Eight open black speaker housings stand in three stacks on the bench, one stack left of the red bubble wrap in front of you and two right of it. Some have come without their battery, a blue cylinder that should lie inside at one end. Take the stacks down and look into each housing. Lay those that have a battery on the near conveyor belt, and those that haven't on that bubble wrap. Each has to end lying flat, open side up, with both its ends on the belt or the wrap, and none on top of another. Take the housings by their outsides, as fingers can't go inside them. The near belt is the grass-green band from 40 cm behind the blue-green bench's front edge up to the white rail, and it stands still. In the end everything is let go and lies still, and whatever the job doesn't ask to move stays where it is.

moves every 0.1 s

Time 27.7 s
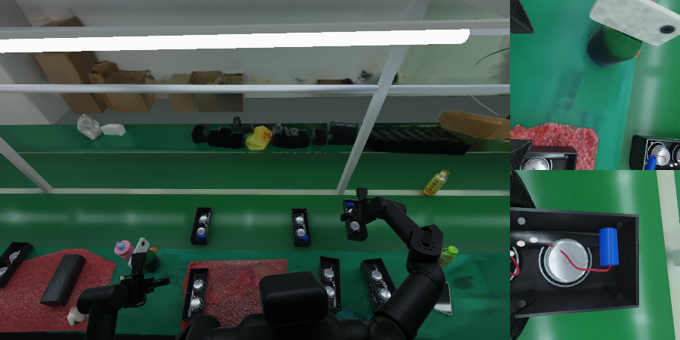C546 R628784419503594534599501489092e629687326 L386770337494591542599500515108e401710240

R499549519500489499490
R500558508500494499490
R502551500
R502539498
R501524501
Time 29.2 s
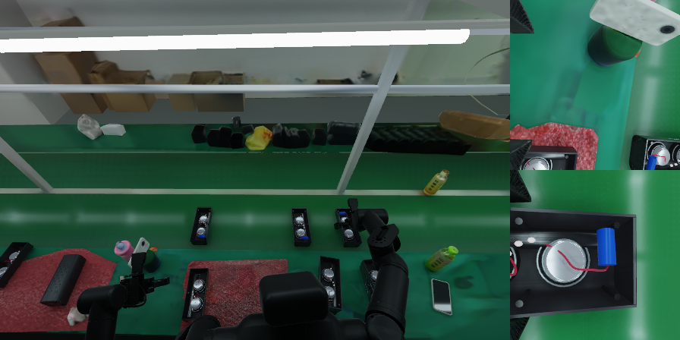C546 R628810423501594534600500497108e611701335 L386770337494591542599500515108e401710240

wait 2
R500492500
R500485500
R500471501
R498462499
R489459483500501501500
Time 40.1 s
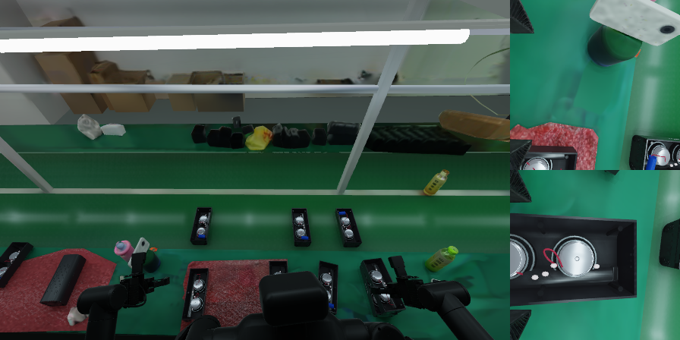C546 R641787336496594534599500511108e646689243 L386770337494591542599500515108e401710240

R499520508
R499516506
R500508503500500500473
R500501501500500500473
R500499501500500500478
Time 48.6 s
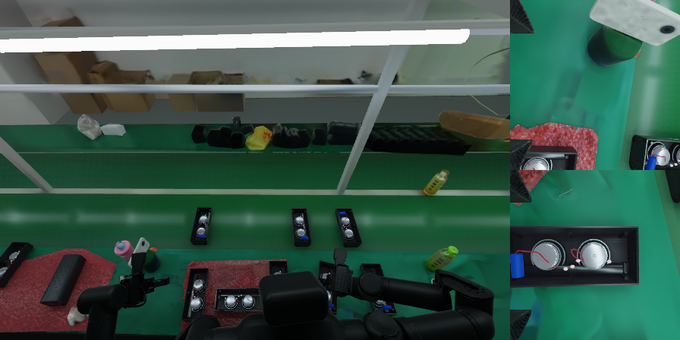C546 R581781332505599516597499474107e650688290 L386770337494591542599500515108e401710240

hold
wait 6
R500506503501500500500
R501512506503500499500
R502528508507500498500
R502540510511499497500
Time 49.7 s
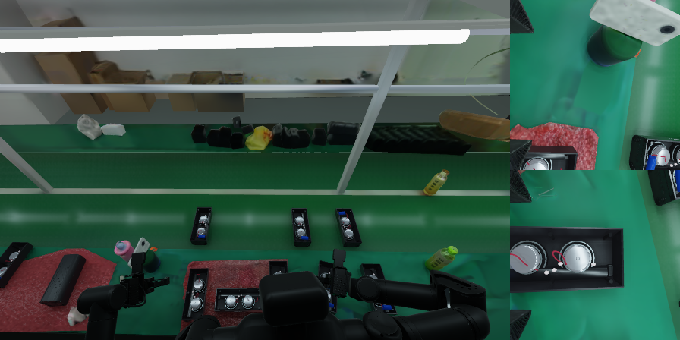C546 R582788339507596528597501474107e649692292 L386770337494591542599500515108e401710240

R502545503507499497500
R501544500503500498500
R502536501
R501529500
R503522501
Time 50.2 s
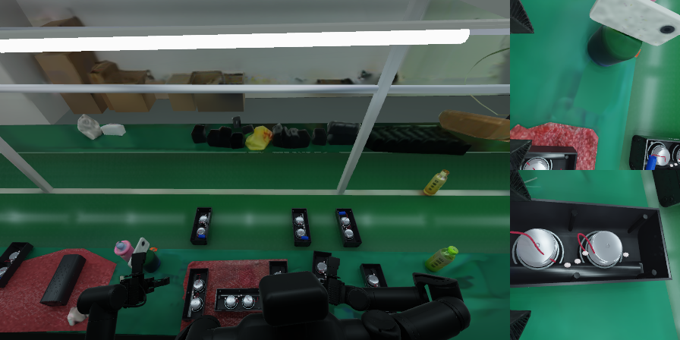C546 R578803342505593535597504476108e645701297 L386770337494591542599500515108e401710240

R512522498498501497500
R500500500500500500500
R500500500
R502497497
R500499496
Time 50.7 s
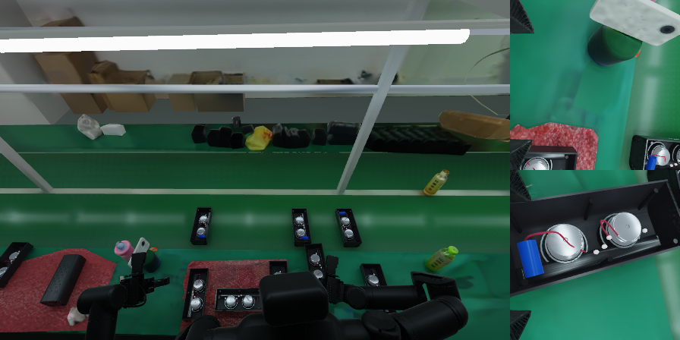C546 R577803344504593537597505476108e644702298 L386770337494591542599500515108e401710240

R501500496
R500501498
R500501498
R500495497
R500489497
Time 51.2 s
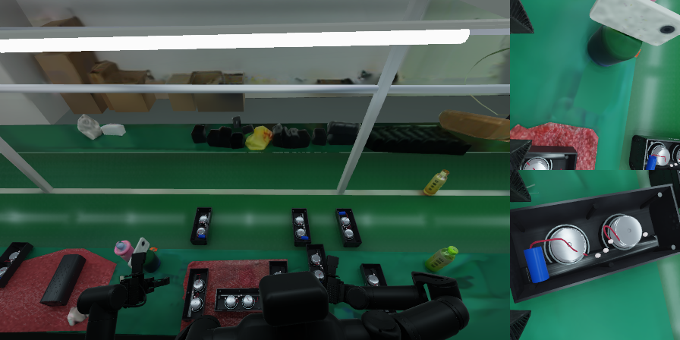C546 R577802343505593536597504476108e645700298 L386770337494591542599500515108e401710240

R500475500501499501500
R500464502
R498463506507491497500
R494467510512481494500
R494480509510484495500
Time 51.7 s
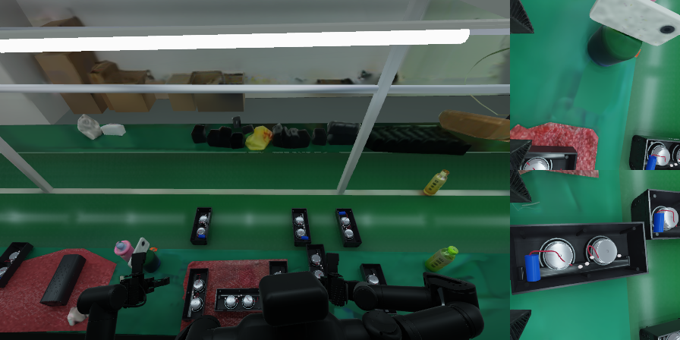C546 R576787345502589545600502491107e648694293 L386770337494591542599500515108e401710240

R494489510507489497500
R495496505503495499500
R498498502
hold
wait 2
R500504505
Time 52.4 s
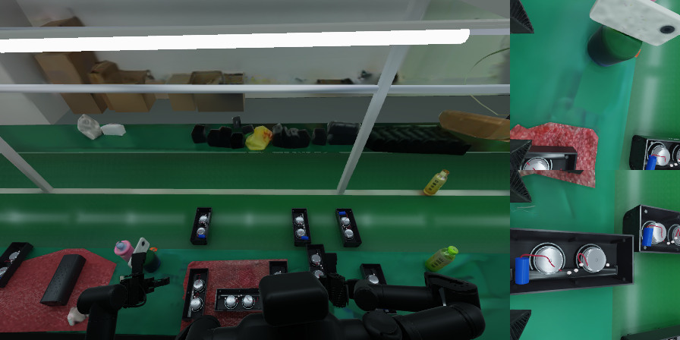C546 R575785348500587550600500500107e648694293 L386770337494591542599500515108e401710240

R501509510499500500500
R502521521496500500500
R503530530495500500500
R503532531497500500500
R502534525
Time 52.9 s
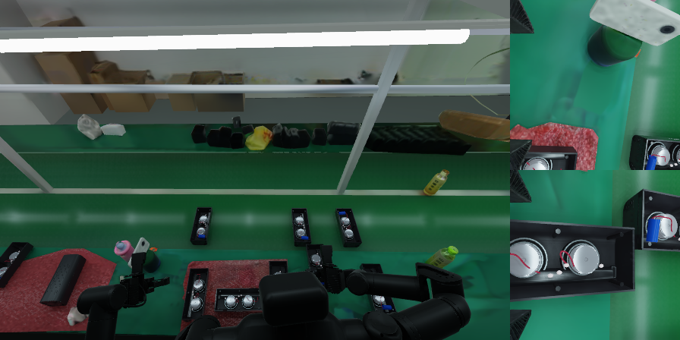C546 R575798359499590545600500501107e644698301 L386770337494591542599500515108e401710240

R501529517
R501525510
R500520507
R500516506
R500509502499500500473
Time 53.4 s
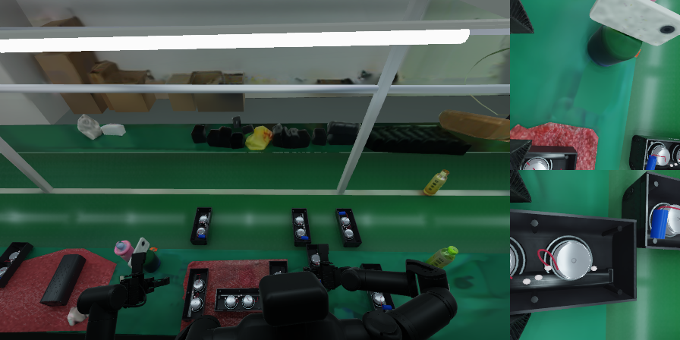C546 R575807364500590544600500500106e640703306 L386770337494591542599500515108e401710240

R501503499499500500473
R500501499499500500478
R501500500500500500489
R501500500500500500489
R501500500500500500489
R501493500
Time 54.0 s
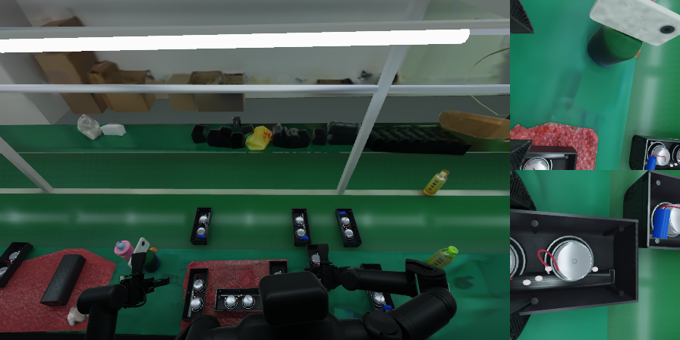C546 R576808364500590543600500501092e640702306 L386770337494591542599500515108e401710240

R501486500
R499466503
R498451505
R500450516
R504457524
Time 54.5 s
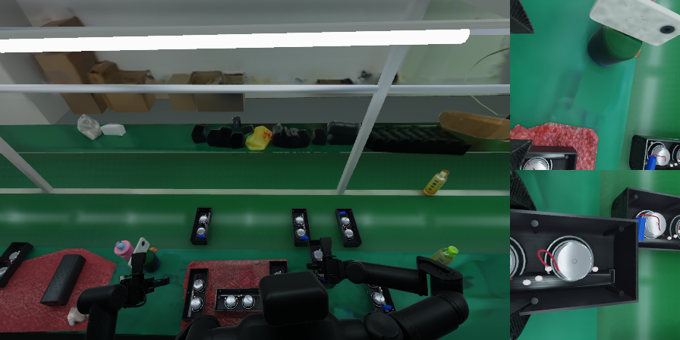C546 R576792364500591541600500501092e643696304 L386770337494591542599500515108e401710240

R512471546
R517483563
R522493574503502499490
R522500576502502500490
R521508575
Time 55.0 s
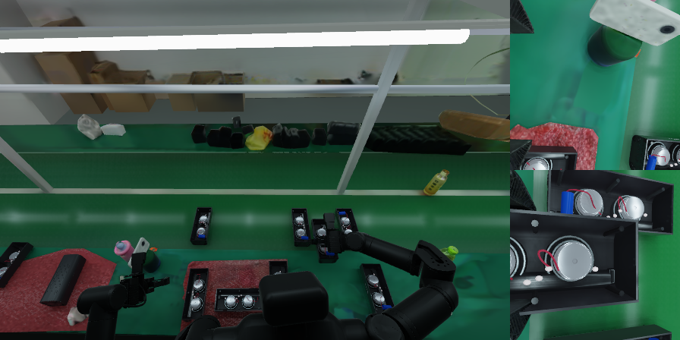C546 R584789391499591542600500501092e639693313 L386770337494591542599500515108e401710240

R522511575502502499490
R520520567502502499490
R518528559
R513532536
R507531519
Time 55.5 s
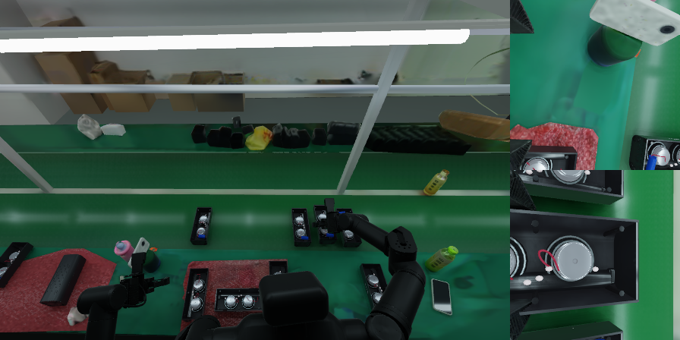C546 R594802422500590544600500499092e622699329 L386770337494591542599500515108e401710240

R502525506
R500516502
R500507502
R500502502
R499499502501501500516
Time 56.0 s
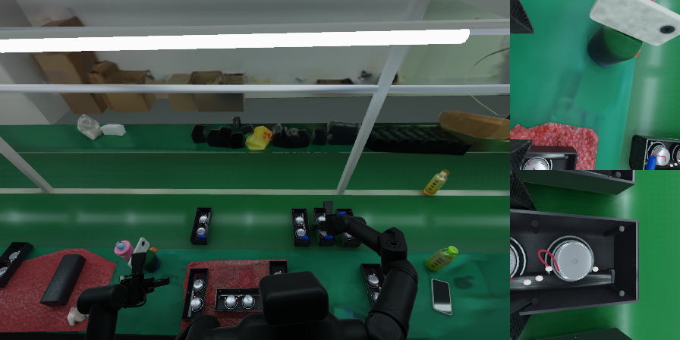C546 R594808423501590543600500498093e618702331 L386770337494591542599500515108e401710240

R499500502501500500516
R498500501500500501513
R500501500500500500506
hold
hold
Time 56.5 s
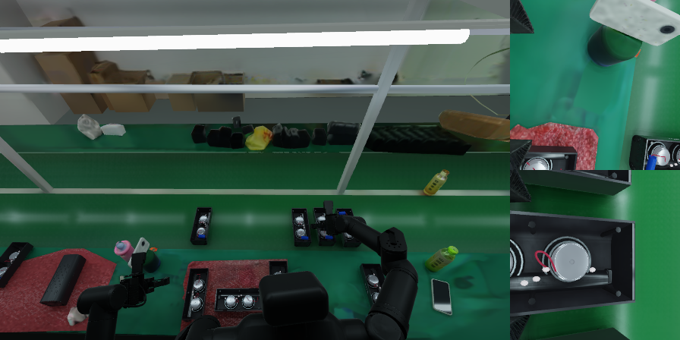C546 R594808424501590544600500498108e618702331 L386770337494591542599500515108e401710240

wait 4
R500494500
R500487500
R502473500
R502463500
R509464487
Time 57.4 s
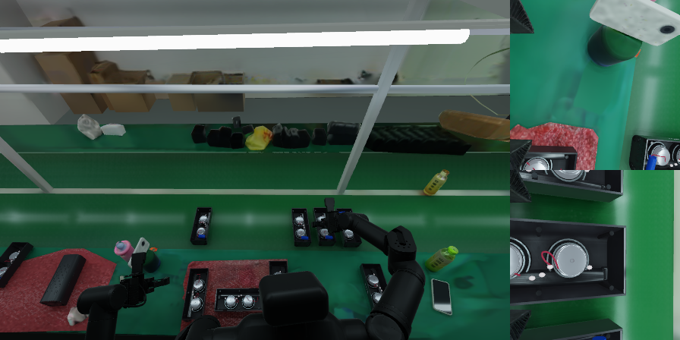C546 R594798421501590543600499499107e624697328 L386770337494591542599500515108e401710240

R515469472500500501500
R525479453
R527483444499500500500
R530490436498501500500
R529493435498501501500
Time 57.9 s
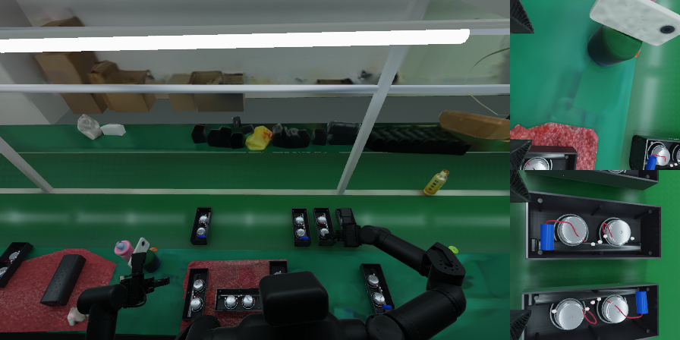C546 R607789395501591542600500498107e643689306 L386770337494591542599500515108e401710240

R530495434497500500500
R530494435
R530494435497500500500
R530495434497501501500
R529494435497501501500
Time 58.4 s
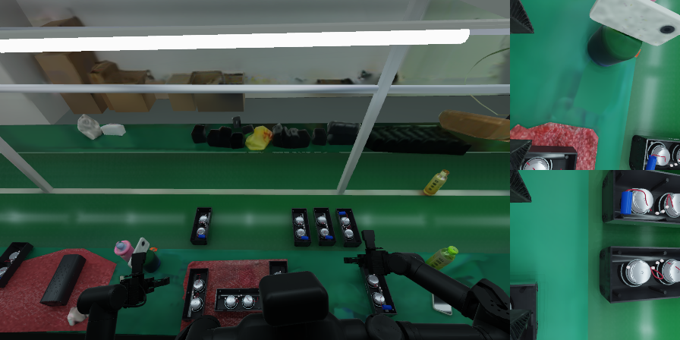C546 R622786362500593538600500499107e652680276 L386770337494591542599500515108e401710240

R531495433497501500500
R530494435
R530494434497501500500
R526495442497501500500e483488443
R523496452e482492451
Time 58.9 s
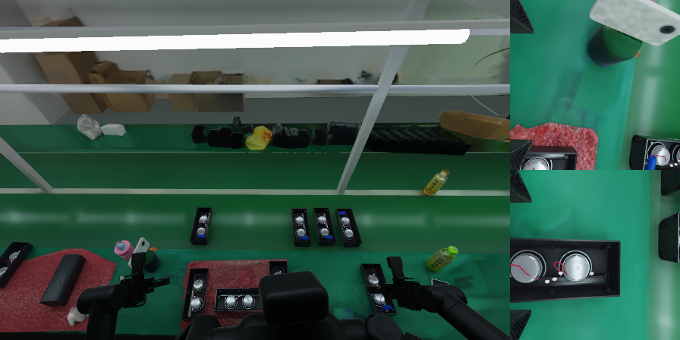C546 R637783331501594534600500499107e648671247 L386770337494591542599500515108e401710240

R513496470
R509497480
R503499490
R501500496
hold
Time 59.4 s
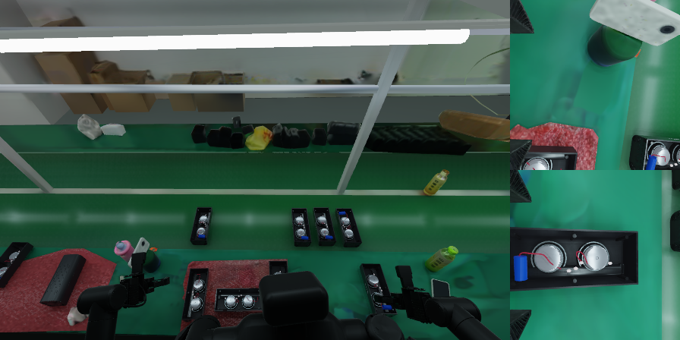C546 R640782324501594535600500498107e644669238 L386770337494591542599500515108e401710240

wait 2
R501505504502500500500
R501511508505500500500
R500522515514500500500
R499530519522500500500
R496537513516500502500
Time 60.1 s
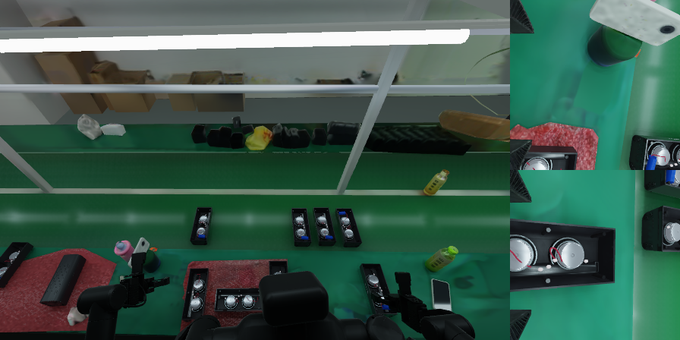C546 R641791332502583556600499499107e644675237 L386770337494591542599500515108e401710240

R497539512510500502500
R498530516506500500500
R499526511
R499518511
R501514509e503513510
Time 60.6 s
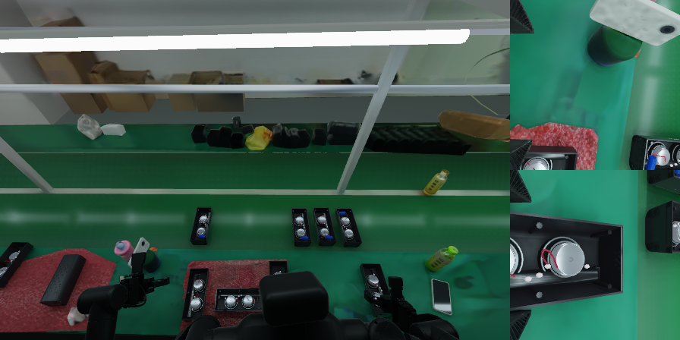C546 R641804338501579561600500499107e647686245 L386770337494591542599500515108e401710240

R501507505500500500473e500508503
R500501503500500500473
R500499501500500500478
R501499501500500500489
R501499501500500500489
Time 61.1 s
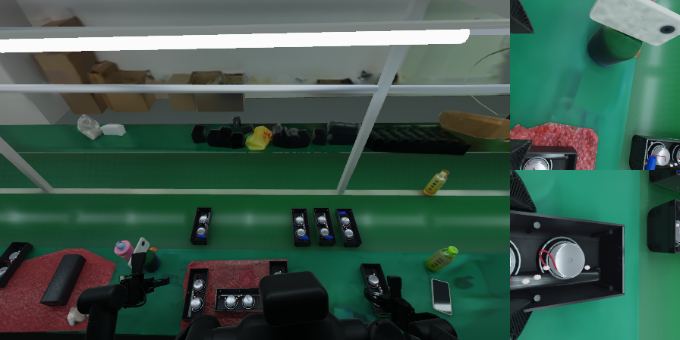C546 R640805339501579561600500499092e647687245 L386770337494591542599500515108e401710240

R501499501500500500489
R501493501
R501487501
R500471503
R500459504
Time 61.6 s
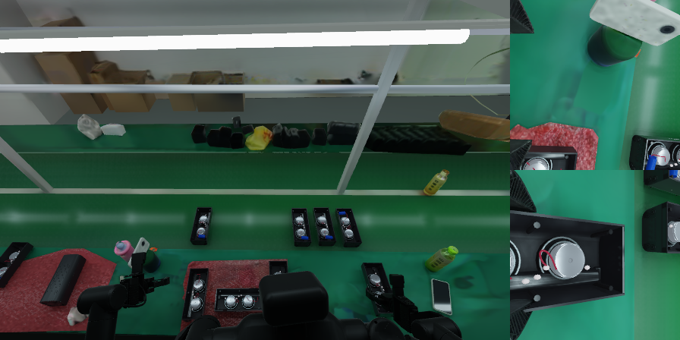C546 R641798338501580560600500498092e647684243 L386770337494591542599500515108e401710240

R505455520
R509458534
R513467555
R515477566
R517485573
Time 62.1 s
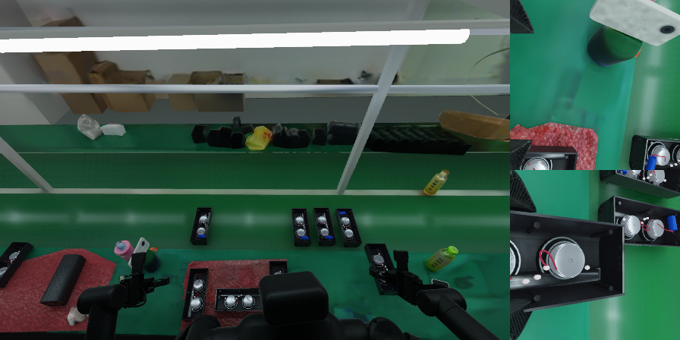C546 R646784359501580560600501498092e649682252 L386770337494591542599500515108e401710240

R518490573
R518495572
R517496572
R517499571
R517502570
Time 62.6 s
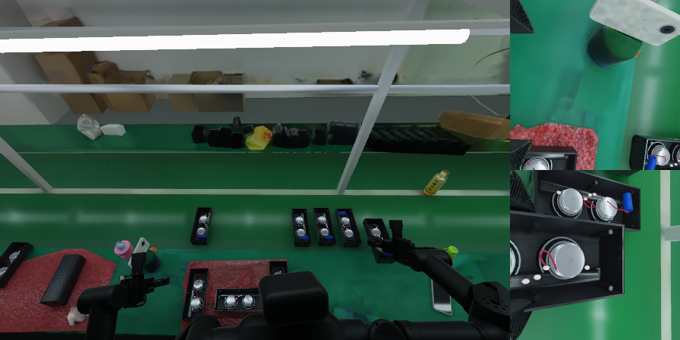C546 R655784394500580561600501498092e650684285 L386770337494591542599500515108e401710240

R517510568
R517517565
R514530550500501499490
R511539539
R507541519
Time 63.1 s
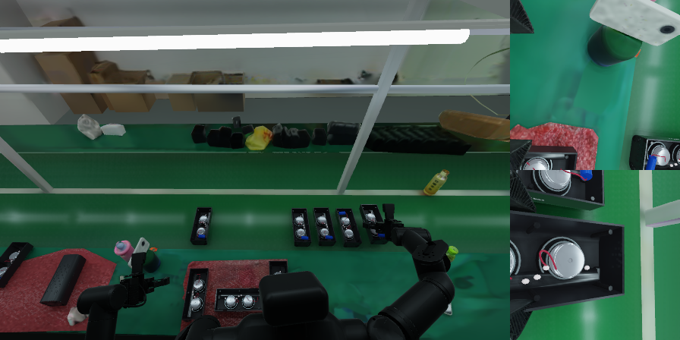C546 R661796421500579562600501498092e636693316 L386770337494591542599500515108e401710240

R504534507
R504523501
R501513501
R500505502
R500501502
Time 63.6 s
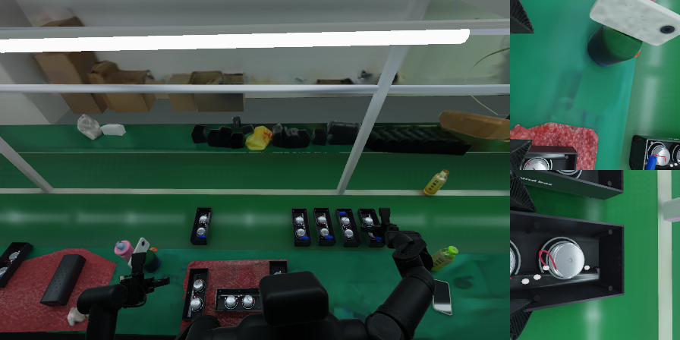C546 R662806422501580561600500498092e629702321 L386770337494591542599500515108e401710240

R500499503501500500516
R500499503501500500516
R500499502500500500513
R499501500500500500506
hold
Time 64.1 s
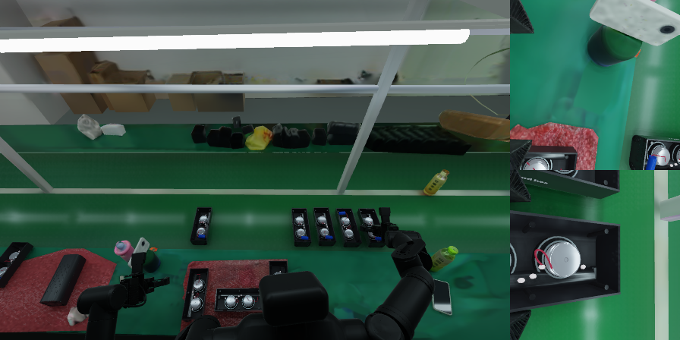C546 R662805423502579562600500498108e629702321 L386770337494591542599500515108e401710240

hold
hold
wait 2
R500495500
R500490500
R500478501
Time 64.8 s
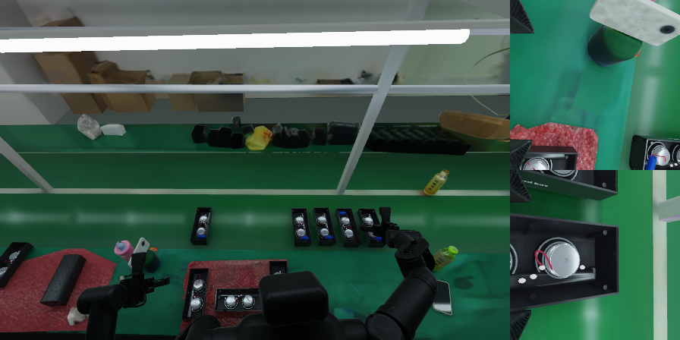C546 R662803422502579561600500497107e632699319 L386770337494591542599500515108e401710240

R500469500
R500459492
R498454483
R498457481
R497461484
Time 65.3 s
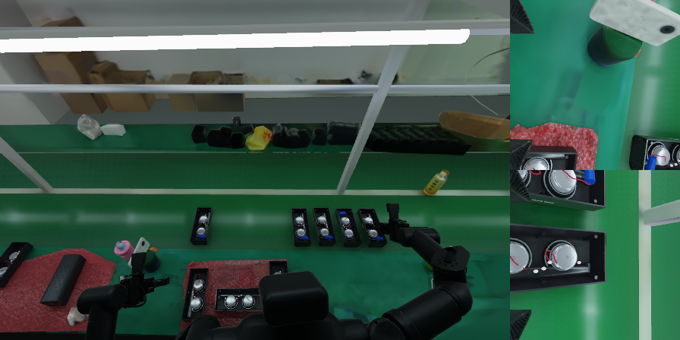C546 R662785414502579561600499497107e643685307 L386770337494591542599500515108e401710240

R497473490
R498481496
R498491499
R499496501
hold
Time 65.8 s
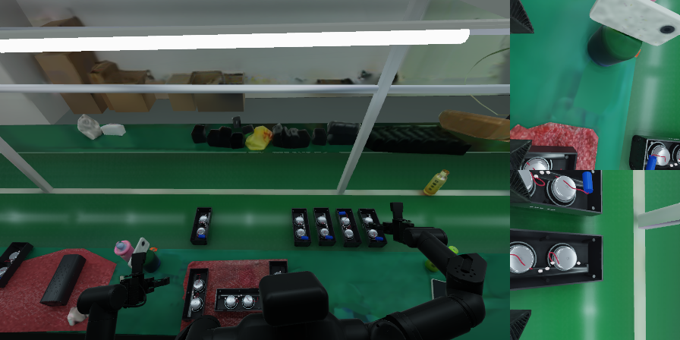C546 R662779412502579561600500497107e646682301 L386770337494591542599500515108e401710240

hold
hold
hold
hold
hold
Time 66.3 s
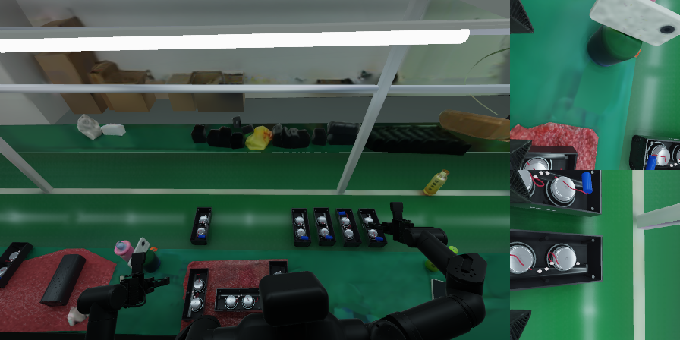C546 R661779412502579562600500497107e646682301 L386770337494591542599500515108e401710240

hold
hold
hold
hold
hold
